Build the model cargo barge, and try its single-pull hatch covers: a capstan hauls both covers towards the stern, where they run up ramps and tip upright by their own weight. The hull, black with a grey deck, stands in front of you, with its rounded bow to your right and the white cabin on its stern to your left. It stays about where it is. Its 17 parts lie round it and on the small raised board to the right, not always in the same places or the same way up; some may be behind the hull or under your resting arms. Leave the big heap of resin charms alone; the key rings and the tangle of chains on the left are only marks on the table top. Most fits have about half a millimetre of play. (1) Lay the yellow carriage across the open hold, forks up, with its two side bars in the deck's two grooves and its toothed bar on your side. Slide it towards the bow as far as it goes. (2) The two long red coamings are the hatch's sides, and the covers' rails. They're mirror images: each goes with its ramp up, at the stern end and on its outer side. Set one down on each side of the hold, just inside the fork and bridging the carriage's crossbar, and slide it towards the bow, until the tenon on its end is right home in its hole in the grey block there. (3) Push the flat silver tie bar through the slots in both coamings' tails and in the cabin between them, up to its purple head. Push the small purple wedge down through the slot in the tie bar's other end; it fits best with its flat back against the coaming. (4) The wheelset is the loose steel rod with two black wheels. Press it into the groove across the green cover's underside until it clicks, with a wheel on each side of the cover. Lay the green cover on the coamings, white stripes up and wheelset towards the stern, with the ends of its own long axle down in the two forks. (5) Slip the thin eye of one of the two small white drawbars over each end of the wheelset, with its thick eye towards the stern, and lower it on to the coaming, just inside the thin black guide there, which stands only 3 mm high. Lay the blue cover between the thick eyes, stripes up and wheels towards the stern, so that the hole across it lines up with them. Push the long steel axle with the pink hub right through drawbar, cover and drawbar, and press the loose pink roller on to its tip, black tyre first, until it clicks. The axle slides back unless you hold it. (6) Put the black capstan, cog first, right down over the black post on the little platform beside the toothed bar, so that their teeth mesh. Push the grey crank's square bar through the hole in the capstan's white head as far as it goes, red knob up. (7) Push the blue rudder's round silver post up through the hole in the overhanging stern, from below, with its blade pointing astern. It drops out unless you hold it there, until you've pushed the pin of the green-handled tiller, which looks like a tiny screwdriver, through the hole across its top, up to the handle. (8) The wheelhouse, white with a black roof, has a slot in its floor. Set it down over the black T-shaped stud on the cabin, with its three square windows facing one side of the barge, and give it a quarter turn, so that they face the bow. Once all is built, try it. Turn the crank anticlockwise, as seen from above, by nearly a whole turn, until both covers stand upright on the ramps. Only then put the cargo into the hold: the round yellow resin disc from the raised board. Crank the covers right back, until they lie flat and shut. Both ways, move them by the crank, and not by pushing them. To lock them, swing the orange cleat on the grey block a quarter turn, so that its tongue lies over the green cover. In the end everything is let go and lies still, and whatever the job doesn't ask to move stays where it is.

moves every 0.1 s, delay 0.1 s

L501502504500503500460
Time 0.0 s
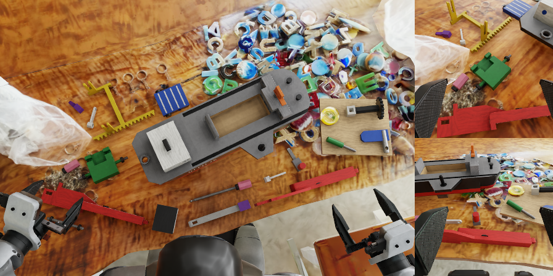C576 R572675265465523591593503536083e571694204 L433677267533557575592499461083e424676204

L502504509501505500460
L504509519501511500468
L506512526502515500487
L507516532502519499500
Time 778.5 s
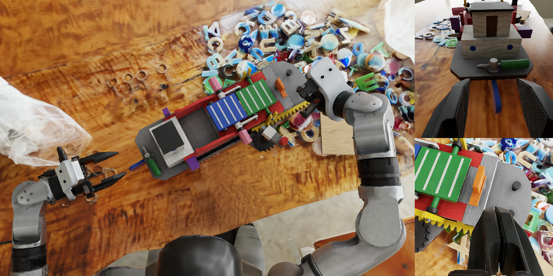C576 R549680320451570552572500569000e569645251 L459686282589521540541502409041e423683217

R495511504
R494512505
R493512505
R495507503
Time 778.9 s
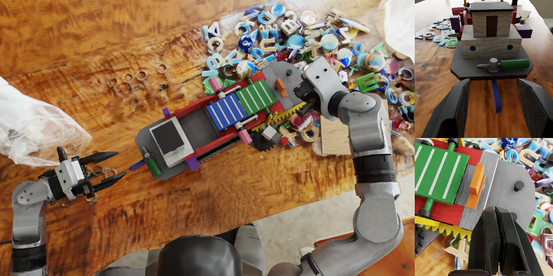C576 R548685321451570551572500569000e569646252 L459686282589521540541502409041e423683217

R495505501
R493504500
R492504498
R491502496
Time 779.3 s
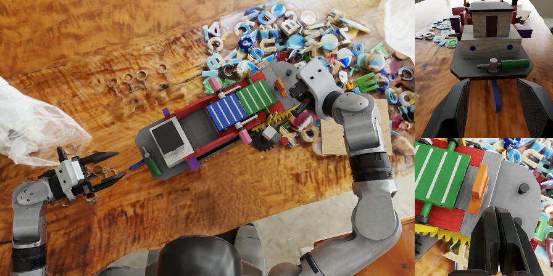C576 R546686322451570552572499569000e569647253 L459686282589521540541502409041e423683217

R494501496
R494500496
R493498496
R493498496
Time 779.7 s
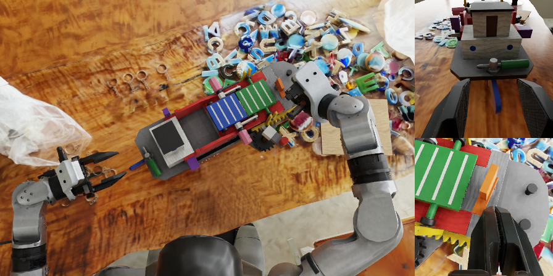C576 R544687320451570552572500569000e569646252 L459686282589521540541502409041e423683217

R493498497
R493498498
R493497499
R494497499
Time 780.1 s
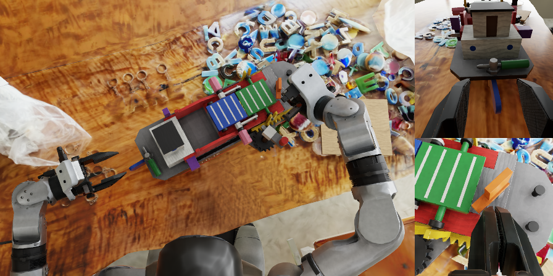C576 R543687319451570551572500569000e570646252 L459686282589521540541502409041e423683217

R495497500
R493497500
R493497501
R493497501
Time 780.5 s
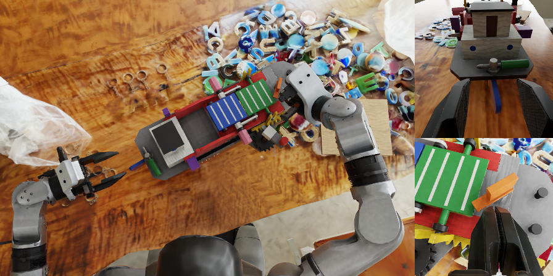C576 R541687320451570551572500569000e569646252 L459686282589521540541502409041e423683217

R493497502
R494497502
R494496503
R496496503
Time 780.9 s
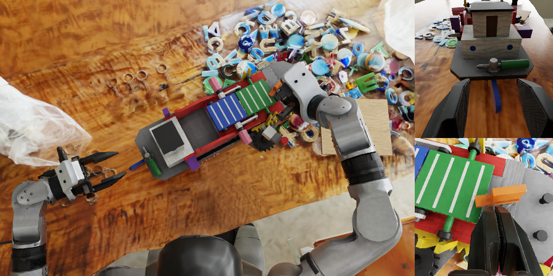C576 R540687320451571551572500570000e569646253 L459686282589521540541502409041e423683217

R496496503
R496496503
R497496503
R498496502
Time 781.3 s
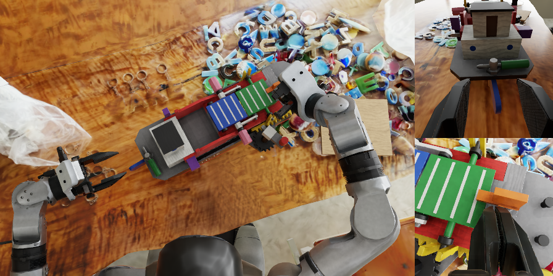C576 R539687321451571551572500569000e568646253 L459686282589521540541502409041e423683217

R498496501
R498496501
R498496501
R498496501
R499496502
R498496501
R498496501
R498496501
R498496501
R498496501
R498496501
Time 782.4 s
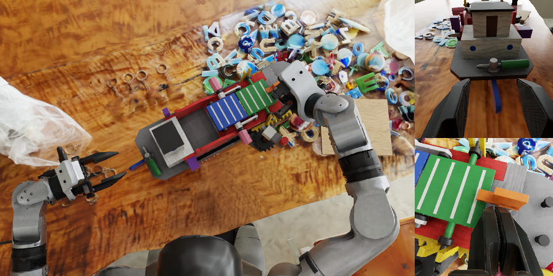C576 R539687321451571551572500569000e568646253 L459686282589521540541502409041e423683217

R500496500
R501496499
R503492496
R505491493
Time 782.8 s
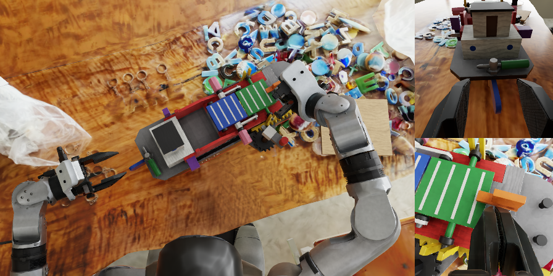C576 R539685321450569552572499569000e568645253 L459686282589521540541502409041e423683217

R507490492
R507491492
R507490493
R507492494498501499500
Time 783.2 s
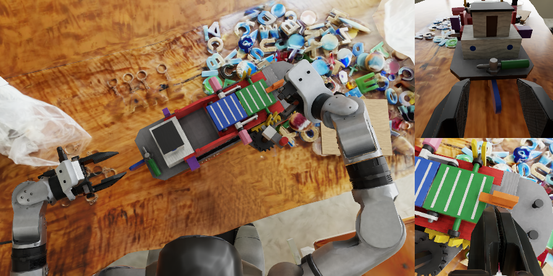C576 R540679319449568553571499570000e569643250 L459686282589521540541502409041e423683217

R508492494498502499540
R509491494498502499540
R509490494498501499529
R508490494497501499509
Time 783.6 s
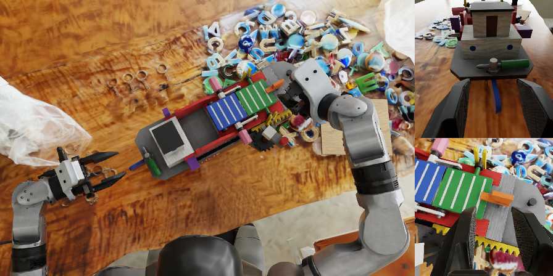C576 R541674317449568553572499570038e569641249 L459686282589521540541502409041e423683217

R508496496497502498500
R508496496497502498500
R508494495497501499500
R508490494
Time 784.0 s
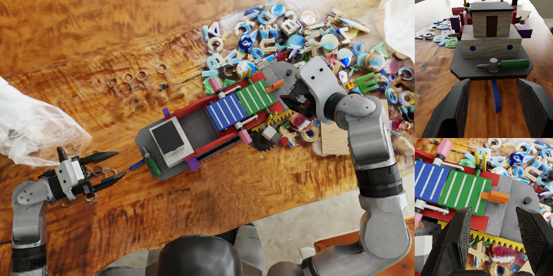C576 R543670316450568553572499569039e569640248 L459686282589521540541502409041e423683217

R509493495
R508495495498501498500
R509496495498502498500
R507499496498502499500
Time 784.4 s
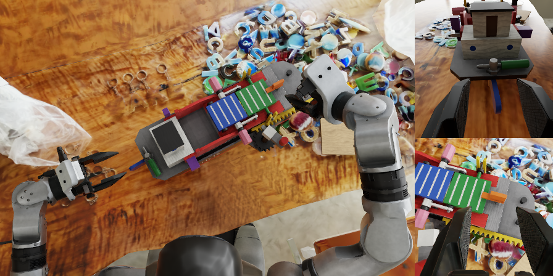C576 R544665314450568553572499570039e568638247 L459686282589521540541502409041e423683217

R506503498497502499500
R504506499497501499500
R504506500497501499500
R504505500
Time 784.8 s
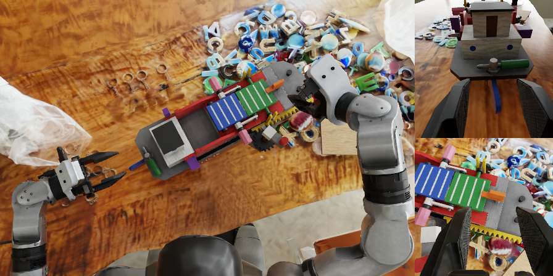C576 R544664314449568553572500569039e568638247 L459686282589521540541502409041e423683217

R504505500
R504506499
R503506499
R503506499
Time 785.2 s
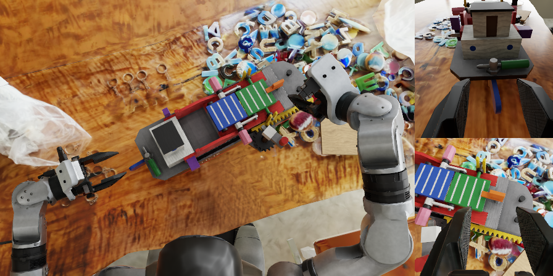C576 R545664314450568553572500569039e568638247 L459686282589521540541502409041e423683217

R503506499
R503506499
R503506499
R503506500
R503506500
R503505500
R503505500
R503505500
R502504500
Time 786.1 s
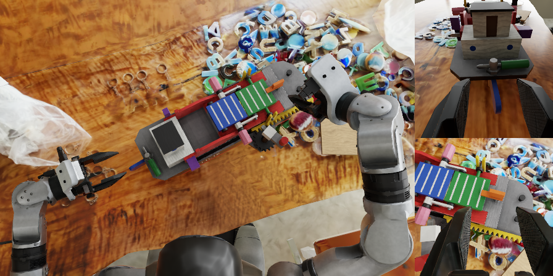C576 R545665314450569552572500569039e568638247 L459686282589521540541502409041e423683217

R502504500
R502505500
R503504499
R503504499
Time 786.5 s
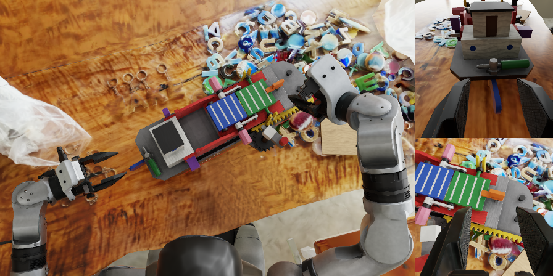C576 R545665314450569552572500569039e568638247 L459686282589521540541502409041e423683217

R502505499
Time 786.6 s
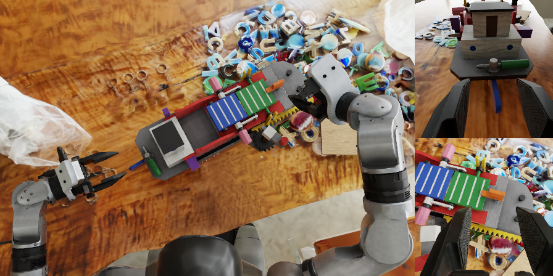C576 R545665314450569553572500569039e568638247 L459686282589521540541502409041e423683217

done
